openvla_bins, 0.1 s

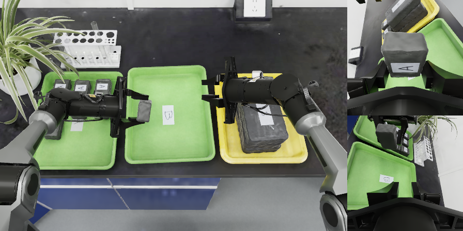R 88 -67 772, -69 -8 72, -2 -99 -14, 25. L -89 -19 821, 84 4 53, -16 97 17, 53. Camera 896, -1 -48 -88

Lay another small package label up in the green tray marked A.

137 127 133 126 133 127 0 122 135 133 131 120 135 36
